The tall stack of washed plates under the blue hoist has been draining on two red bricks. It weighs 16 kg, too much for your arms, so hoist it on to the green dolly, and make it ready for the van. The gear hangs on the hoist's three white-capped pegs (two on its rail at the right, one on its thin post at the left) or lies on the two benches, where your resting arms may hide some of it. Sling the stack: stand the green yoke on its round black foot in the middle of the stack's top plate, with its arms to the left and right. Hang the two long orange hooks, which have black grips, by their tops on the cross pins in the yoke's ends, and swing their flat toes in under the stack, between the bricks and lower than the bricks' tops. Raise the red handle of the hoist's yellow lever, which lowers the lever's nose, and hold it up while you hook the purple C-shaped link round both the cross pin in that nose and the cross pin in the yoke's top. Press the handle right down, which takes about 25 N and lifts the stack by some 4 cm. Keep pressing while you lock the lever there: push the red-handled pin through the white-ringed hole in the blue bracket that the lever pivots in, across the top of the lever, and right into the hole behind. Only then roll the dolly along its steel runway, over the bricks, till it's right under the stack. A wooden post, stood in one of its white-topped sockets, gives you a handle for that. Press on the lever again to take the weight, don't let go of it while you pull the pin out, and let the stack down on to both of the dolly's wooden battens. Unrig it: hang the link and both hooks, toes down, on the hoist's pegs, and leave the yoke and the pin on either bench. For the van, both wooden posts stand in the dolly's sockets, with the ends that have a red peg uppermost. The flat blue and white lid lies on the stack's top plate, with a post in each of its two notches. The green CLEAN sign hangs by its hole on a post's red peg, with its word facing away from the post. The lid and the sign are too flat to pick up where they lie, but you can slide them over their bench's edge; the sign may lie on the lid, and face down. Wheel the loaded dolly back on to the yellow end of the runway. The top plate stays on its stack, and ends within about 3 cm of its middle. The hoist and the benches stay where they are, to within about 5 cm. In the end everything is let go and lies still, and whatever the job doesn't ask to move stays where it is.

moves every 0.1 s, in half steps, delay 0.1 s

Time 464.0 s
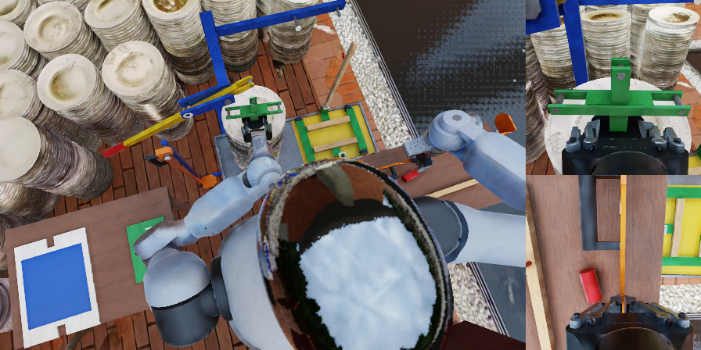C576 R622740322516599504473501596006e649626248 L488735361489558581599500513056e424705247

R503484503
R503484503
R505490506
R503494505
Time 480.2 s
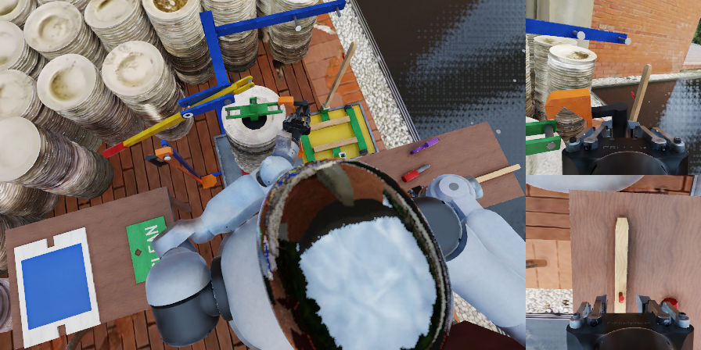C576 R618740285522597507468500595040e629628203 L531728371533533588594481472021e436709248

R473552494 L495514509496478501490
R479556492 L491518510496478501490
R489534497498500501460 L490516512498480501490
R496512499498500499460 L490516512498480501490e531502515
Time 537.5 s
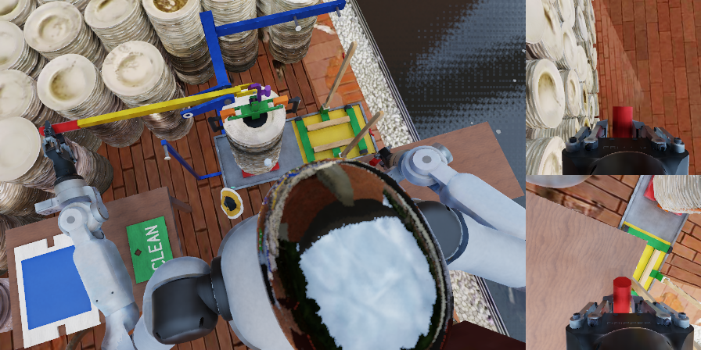C576 R589738325499594535438471573024e645637233 L343690336457503590503400505033e420693189

R447494516505490512490 L507546498493500494500
R448496512505490512490 L507552498493500494500
R432494517506488514490 L507560496493498494500
R423492519508486515490 L508566494492498493500
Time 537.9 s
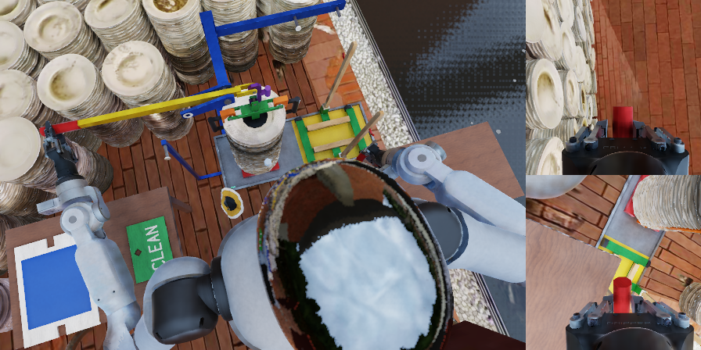C576 R576737329487591539436462567024e646639237 L343691336456501590503400503034e421694190

R450494514505490510490 L508566494490500493500
R449494510505490510490 L508572494490500493500
R435490514507488512490 L507582492490500491500
R425488515508486515490 L507590492488500490500
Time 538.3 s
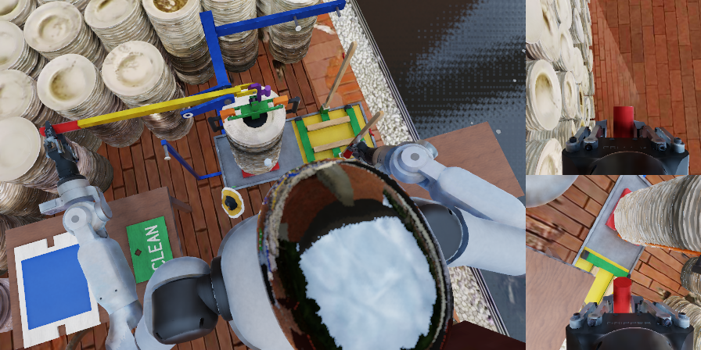C576 R565736332476588541435454560024e647640243 L343691336455499589504400501036e422694190

R449492510507492511490 L507592492486500490500
R450492506505492510490 L507598490485498487500
R435488508507488512490 L509606490485496487507
R424484509511486514490 L510612488483496487500
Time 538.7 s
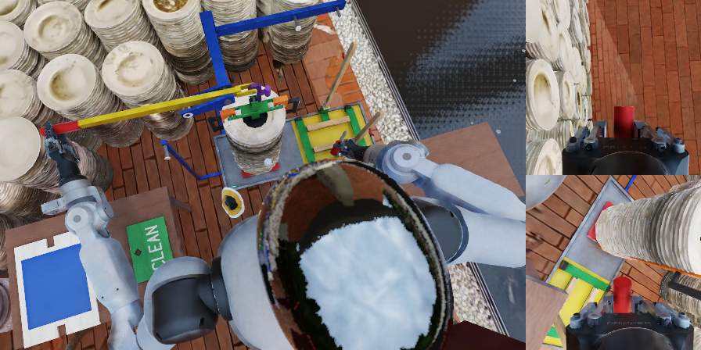C576 R552733334465583544435445553024e648641250 L343692336454498589503400500037e423695191

R451490504508492509490 L510610488483498487500
R451488502505490510490 L510614488484498485500
R434480503507488512490 L512618489482498484500
R426478503509486513490 L512622487482496484500
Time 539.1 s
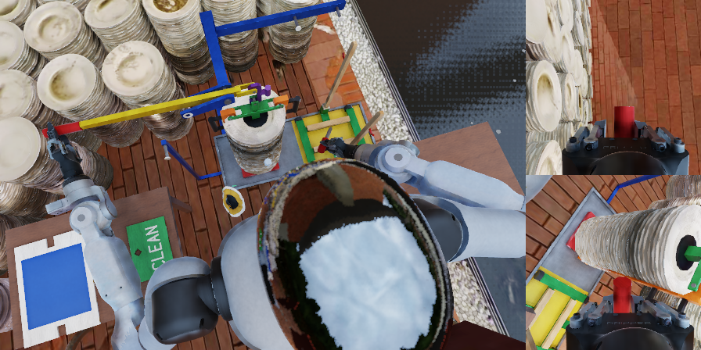C576 R541731335456577545437437545024e649640258 L343695336453499588502400500038e424696191

R450486500506490508490 L514614488482498484500
R451484496506490508490 L514618488482498484500
R439478496507488512490 L516620488482496482500
R426472495509486513490 L516626488480496482500
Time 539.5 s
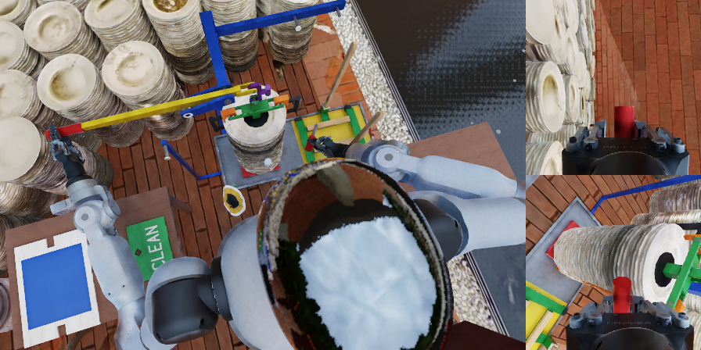C576 R529727335447571545438431537024e648641267 L343698336450500587499400499038e426698192

R451480498506490508490 L518618489482498484500
R447478495505490510490 L518618489482498484500e523510499
R437476494507488511490 L520620489480498482500
R427472493507486512490 L520624487480498482500
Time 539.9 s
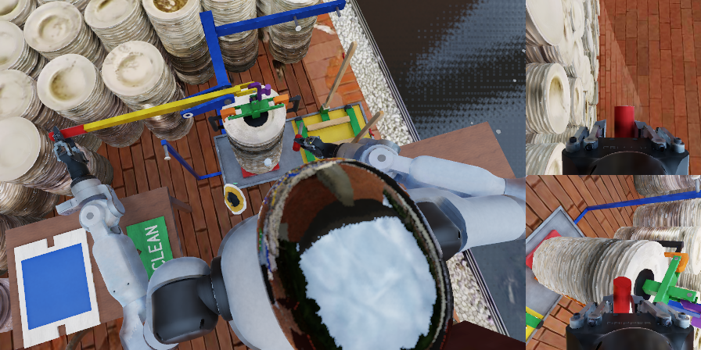C576 R518723334439566544441425529024e646649269 L343701336448502585496400500038e428699193

R451478496505492510490 L520618489482498484500
R453480496506492508490 L522618488482498482500
R440480492506488508490 L522620488482498482500
R428474491507486511490 L524622488482498482500
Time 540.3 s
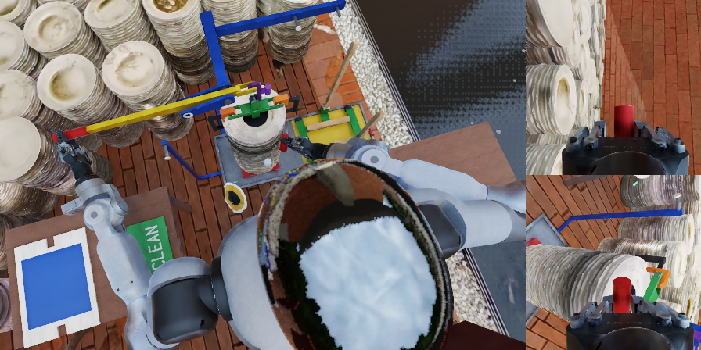C576 R506719332431560541444420522024e642662267 L343704336446504584494400500038e429700194

R452482494504492507490 L524620488480500482500
R452484492504492507490 L526618489480500482500
R438482490507488506490 L526620489482498482500
R427480486506486508490 L528622490482498482500
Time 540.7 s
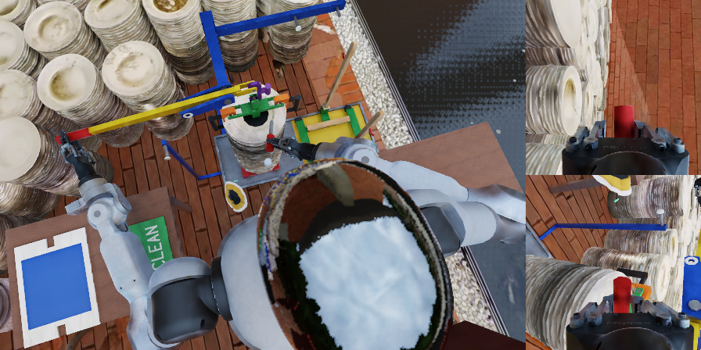C576 R495715330425555538446417515024e636673268 L343708336444506583491400501038e431701195

R450484491503492505490 L528618490482500482500
R452488492503492505490 L528616490482500482500
R438486490505488506490 L531620488482500482500
R427484485505488506490 L533624489480498482500
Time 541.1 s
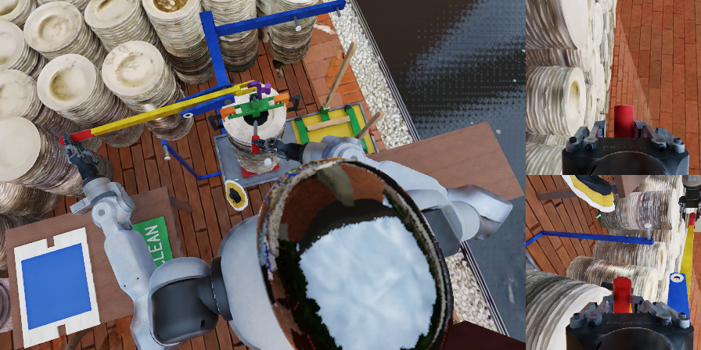C576 R483712328421551533449414509024e628684270 L343711336442508581488401501038e432703196

R450488491503492505490 L531618488480500482500
R449488489503492505490 L533618489482500482500
R439490488505490504490 L534618489483500480500e529510502
R426484482507488506490 L536624490483500480500
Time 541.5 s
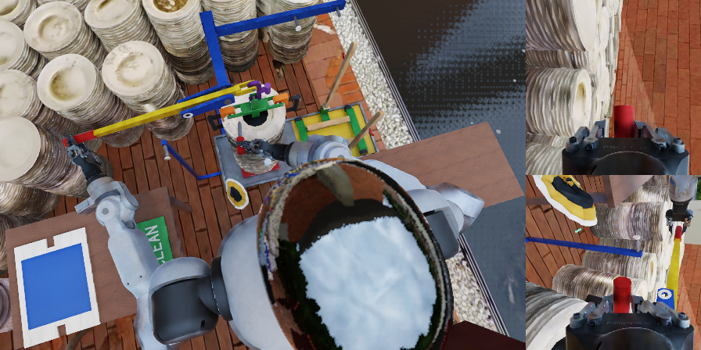C576 R472710326417547529451413503024e619693273 L344715336440510580486401502038e434704197

R451490490503492503490 L534616489482502482500
R451492490503492503490 L534614489482500482500
R439490486505492506490 L536618490482500482500
R426488482505490506490 L538622491481500480500
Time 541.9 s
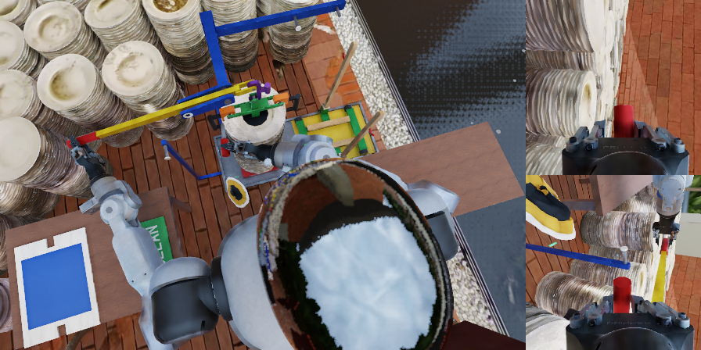C576 R460708324414544526454411498024e609699277 L344718336439512578483401502038e436705199

R452492488503492503490 L538616491482502482500
R450490493505492504490 L540616491483500480500
R438492492507492506490 L540618491483500480500
R432488490505492506490 L543620490483500480500
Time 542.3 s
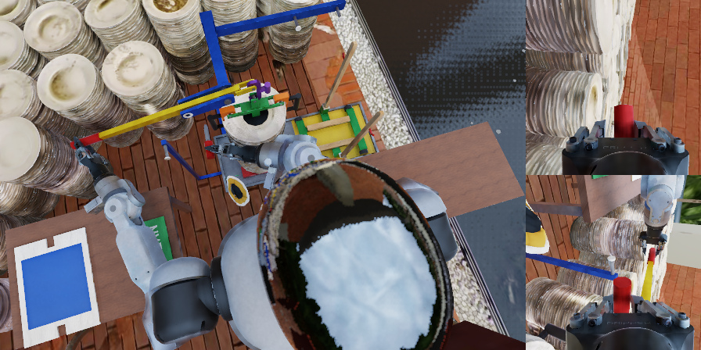C576 R448705321411540522458410492024e599704280 L345722336437515576480402502038e438706200

R451496517503494503490e458508535 L545626490481500480500
R463496547e466500544 L548632492482500478500
R482502539 L552636493480500475500
R494498515 L553634491480498475500
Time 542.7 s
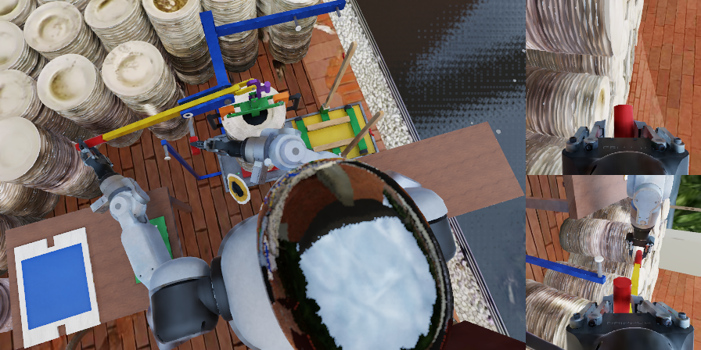C576 R441705327410538521459409490024e592706285 L346728336435519574475403503038e440707202

L555632491482498476500
L557630492482500476500e509502497
L559632492482500478500e504500495
L561628493482502478500
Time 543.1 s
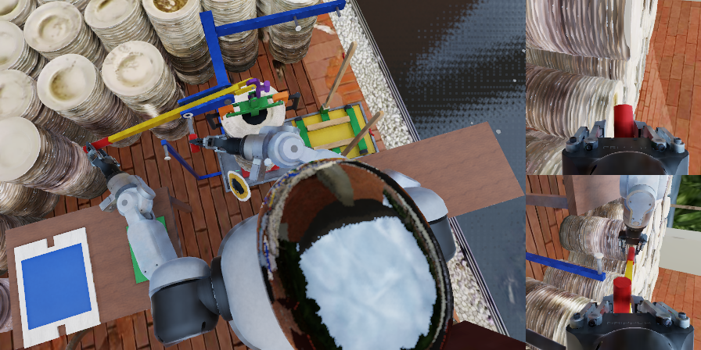C576 R441705327410538521459409490024e591706286 L348735336433524570470405504038e441709204

L561626493482502478500
L561622493482500476500
L559612492483502478500
L558606494485504481500e500498492
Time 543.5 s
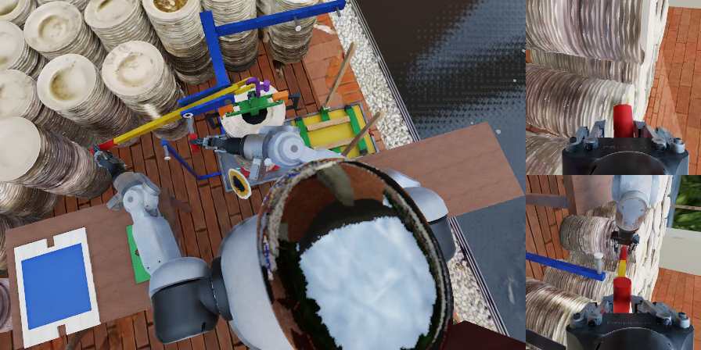C576 R441705327410538521459409490024e591706286 L350741336432529567465406505038e441709205

L558604494485504481500e497496491
L558602494484506483500
L554594493486506483500
L554592493486506483500
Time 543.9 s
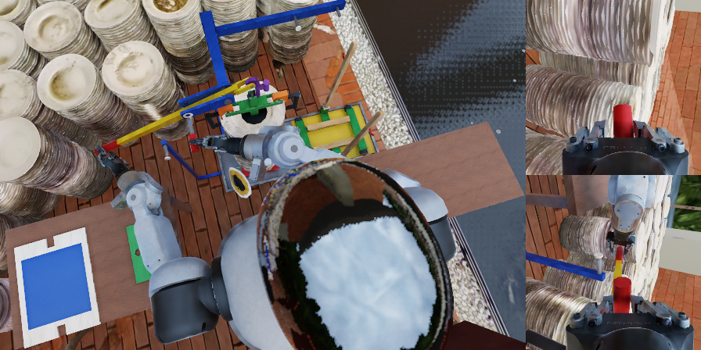C576 R441705327410538521459409490024e591706286 L351744336432532566463407507038e441709205

L556594494487504481500
L558596494487504481500
L558596494487506481500e498498491
L556590494488506484500e497496489
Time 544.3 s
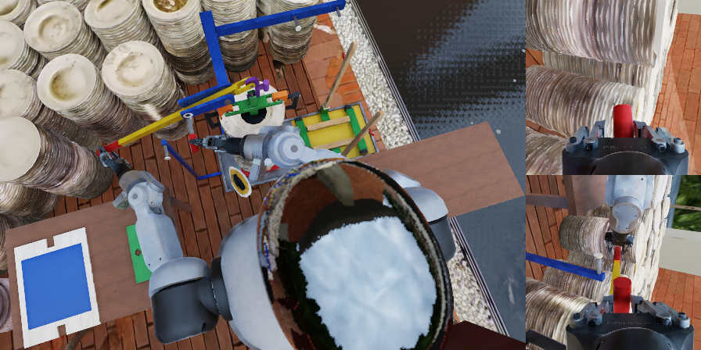C576 R440705327410538521459409490024e591706286 L352746336431534565461408506038e440709206

L552584493488508486500
L550580492488508486500
L550580492488508486500
L550580492488506484500
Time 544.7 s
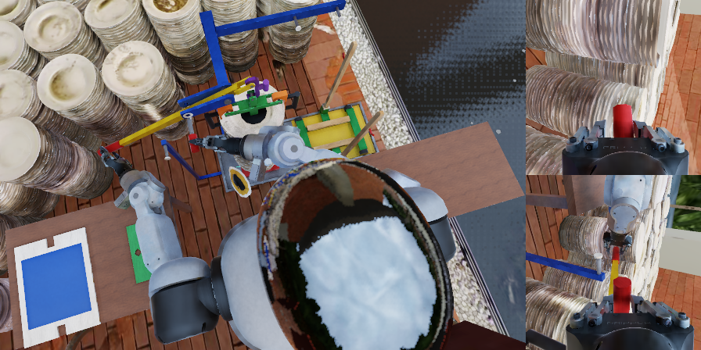C576 R440705327410538521459409490024e591706286 L352747336432534565461408507038e439709205

L550580492488506484500
L550580492488506484500
L550578492489506486500
L550578492489506486500
L550578492489506486500
L550580492488508484500
L550580492488508484500
L550580492488506486500
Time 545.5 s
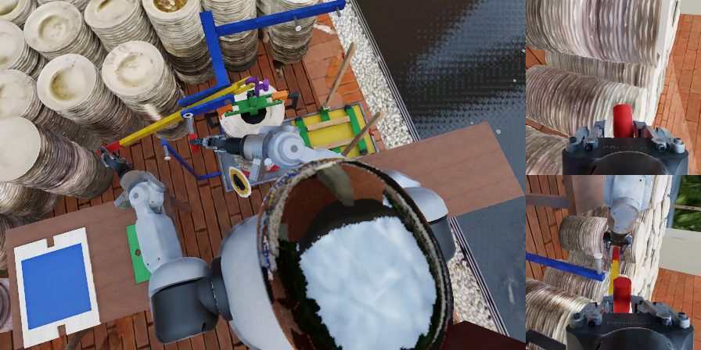C576 R440705327410538521459409490024e591706286 L352747336432534565461408507038e439709205

L550578492489506486500
L550578492489506486500
L550578492488506484500
L550580492488508484500
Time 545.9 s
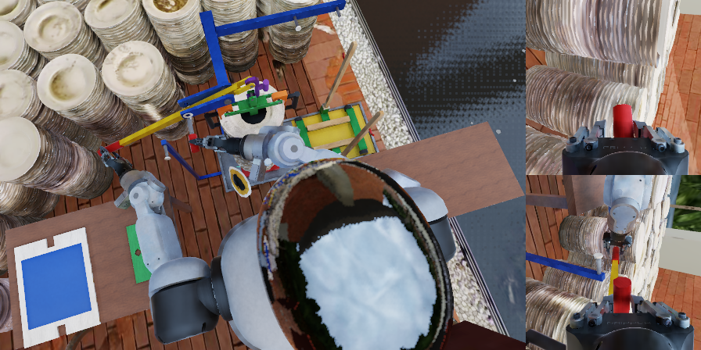C576 R440705327410538521459409490024e591706286 L352747336431534565461408507038e439709205

L550578492489508486500
L550576492489506486500
L550576492489506486500
L550578492488506486500
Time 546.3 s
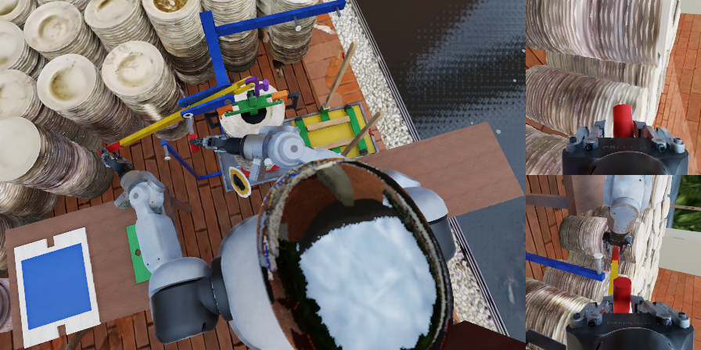C576 R440705327410538521459409490024e591706286 L352747336432534565461408507038e439708205

L550578492488506486500
L550578492488506484500
L550578492490506484500
L550576492490506484500
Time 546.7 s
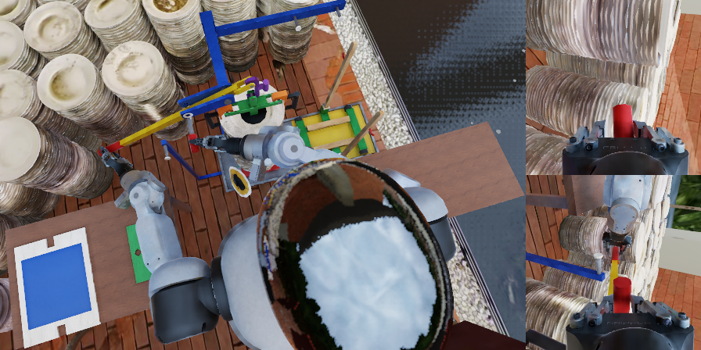C576 R440705327410538521459409490024e591706286 L352747336432534564461408507038e439709205

L550576492489506486500
L550576492489506486500
L550576492489506486500
L550576492490508484500
L550578492490508484500
L550578492488506486500
L550576492488506486500
L550578492488506486500
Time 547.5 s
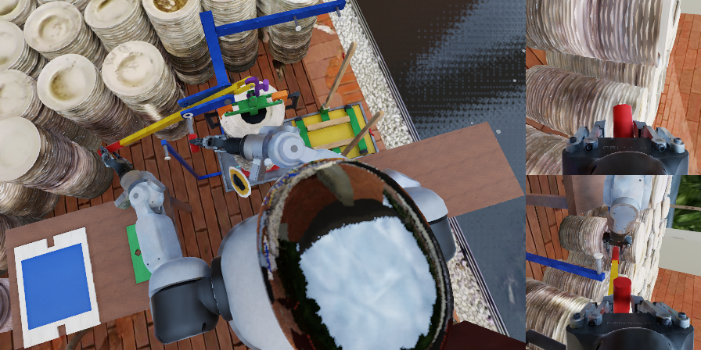C576 R440705327410538521459409490024e591706286 L352747336431534564461408507038e439709205

L550576492490506484500
L550576492490506484500
R499496504 L550576492490506484500
R496492505 L550576492489508486500
R498492508502500501490 L550576492489508486500
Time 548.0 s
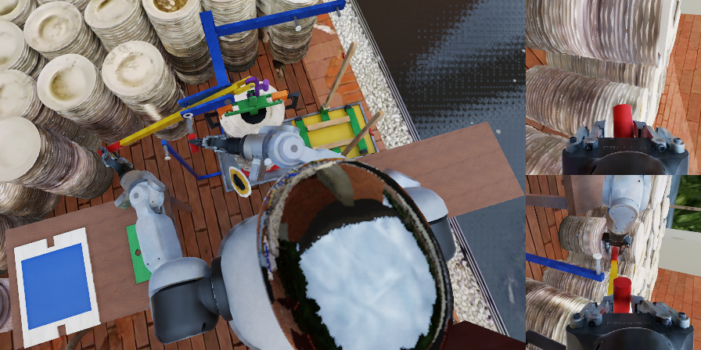C576 R440704327410538520459409490024e590706286 L352747336431534564461408507038e439709205

R498496512 L550576492489506486500
R500500515 L550576492490506484500
R499502516 L550576492490506484500
R498502514 L550578492488506484500
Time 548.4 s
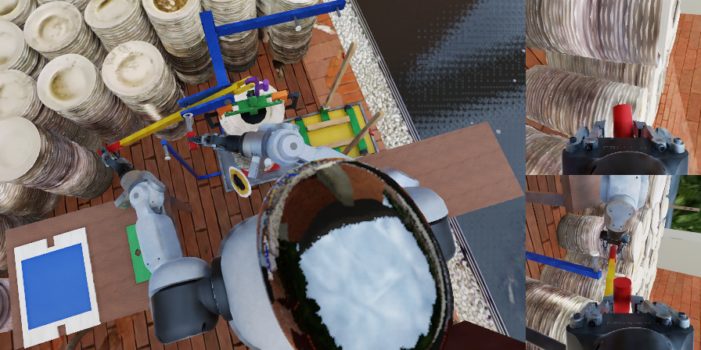C576 R439703328410538520460409489024e590706288 L352747336431534565461408507038e439709205

R497502516 L550576492488506486500
R499502518 L550576492489506486500
R501500519 L548576492489506486500
R501500517 L550576492490508484500
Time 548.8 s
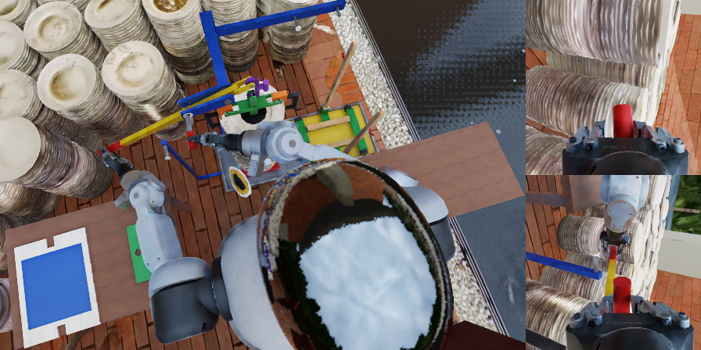C576 R439704330410538520459409489024e589705288 L352747336431534564461408507038e439709206

R500498506 L550576492490508484500
R500498506 L550576492489508486500
R500498506 L550576492488506486500
R500498506 L550576492488506486500
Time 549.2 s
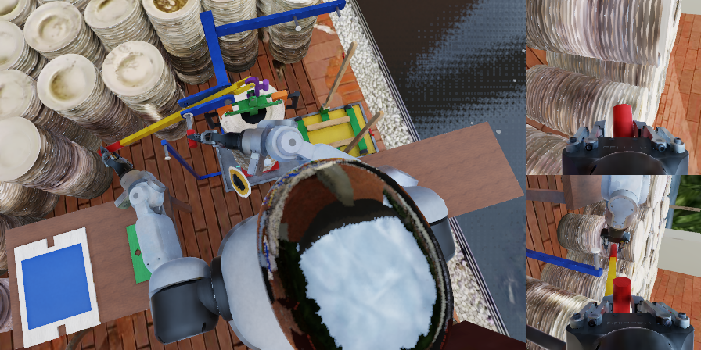C576 R439704330410538520459409489024e589705288 L352747336432534565461408507038e439709205

R500498506 L550576492488506486500
R501498504 L550576492489508486500
R501498504 L550576492489508486500
R501498504 L550576492489508486500
L550576492490506484500
L550578492490506484500
L550576492489506486500
R501500502 L550576492489506486500
R505502504 L550578492488508486500
R504502507 L550578492488508484500
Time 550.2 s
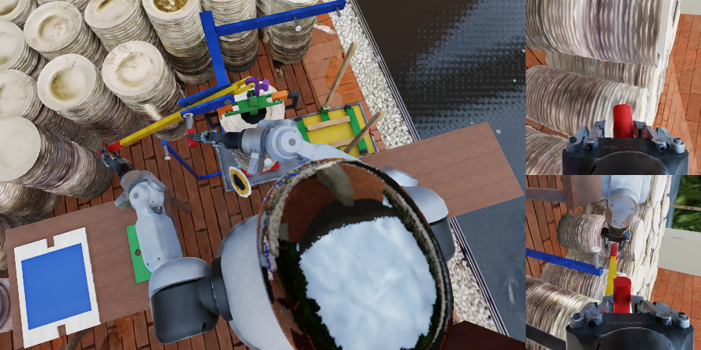C576 R439704330410538520460409489024e589705289 L352747336431534565461408507038e439709205

R503504511 L550578492488506484500
R501504517 L548576492489506486500
R498504514 L548574492489506486500
R495504515 L548576492489506486500
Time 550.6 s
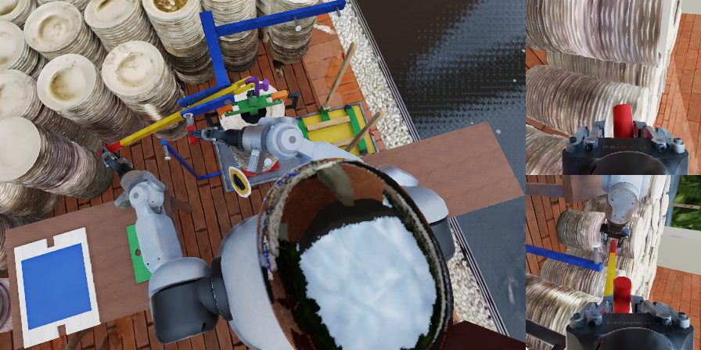C576 R439704334410537521460409489024e589705290 L352747336432534565461408507038e439709205

R495506515 L548576492489506486500
R496506513 L548576492489506486500
R496506513 L550576492489506486500
R496506513 L550576492489506486500
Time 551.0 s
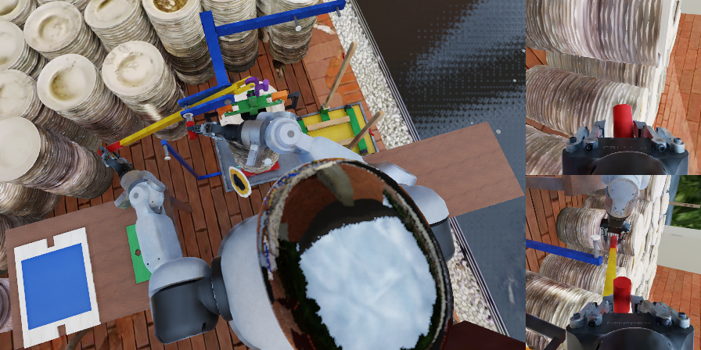C576 R438703337410537521460409489024e587705292 L352747336432534565461408507038e439709205

R496506513 L551578490489506486500
R496506513 L551578490488506484500
R496506513 L551578490488508484500
R495506515 L550578492488508484500
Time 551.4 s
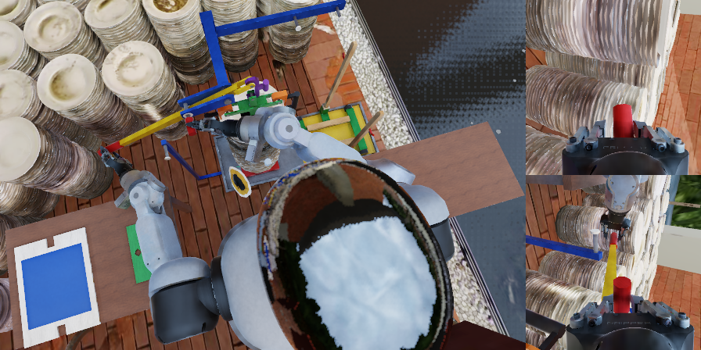C576 R437704340410537521460409489024e586704293 L352747336432534565461408507038e439709205

R497506516 L548576492489506486500
R498506512 L548576492489506486500
R499506510 L548576492489506486500
R498506512 L550576492489506486500
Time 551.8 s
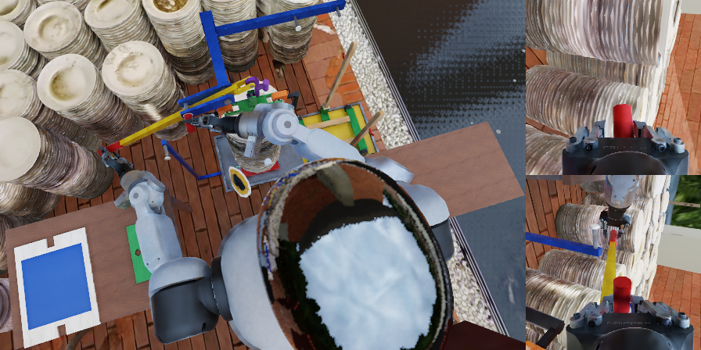C576 R437704342410537521460409489024e585704295 L352747336432534565461408507038e439708205

R498506514 L550576492489506486500
R500500500 L551576490489506486500
R500500500500500500490 L551578490488506486500
L551578490488506486500
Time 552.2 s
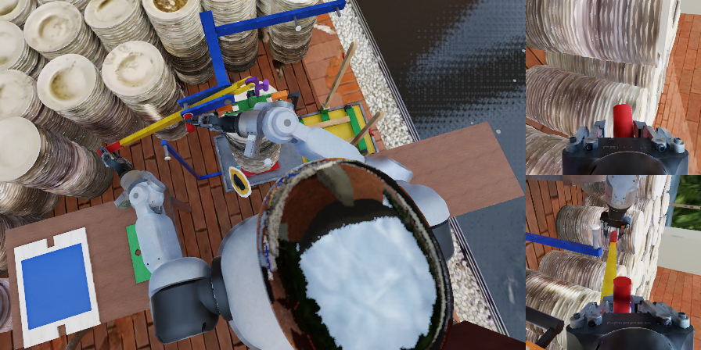C576 R437704342410538520460409489024e585704295 L352747336431534565461408507038e439709205

L551578490488506484500
L550578492490506484500
L550578492490506484500
L550578492490506484500
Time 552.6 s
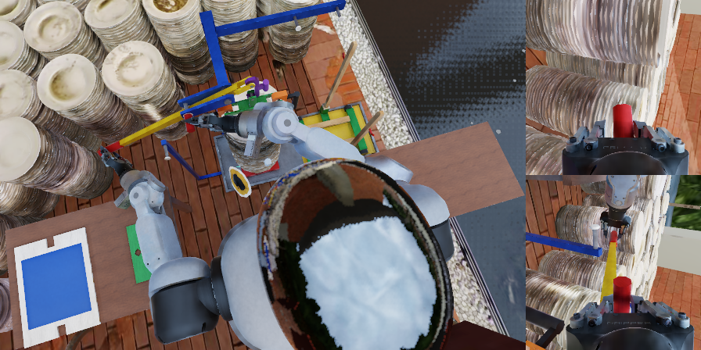C576 R437704342409538520460409489024e585704295 L352747336431534565461408507038e439709205

R500500500500500500521 L551578490490506484500
R500500500500500500521 L551578490489506486500
R500502500500500500518 L550578492489506486500
R501512490499498498506 L551578490488508484500
R501512490 L551580490488508484500
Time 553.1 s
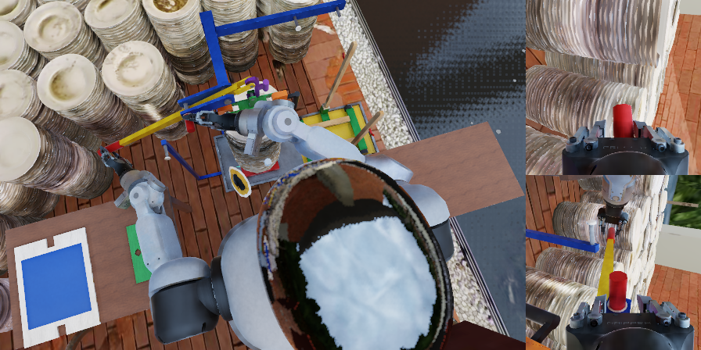C576 R436702344409536521461409488043e585704295 L352747336431533565461408507038e439709205

R500510494 L551578490488508484500
R501506496 L548576492489506486500
R501506498 L548576492489506486500
R501504498 L549576490489506486500
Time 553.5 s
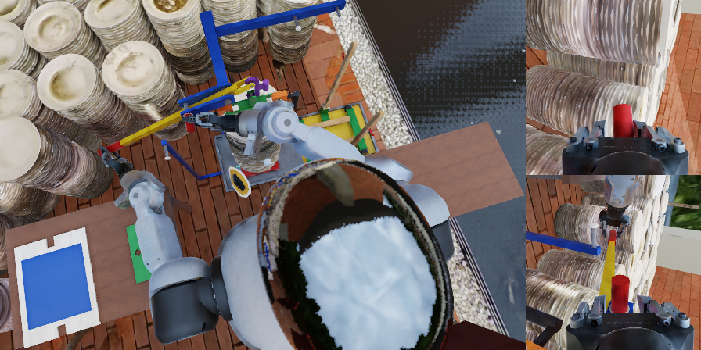C576 R436703343409537520460409488044e585704295 L352747336432534565461408507038e439708205

L551576490489506486500
L551578490489506486500
L551578490488506486500
L551578490488506484500
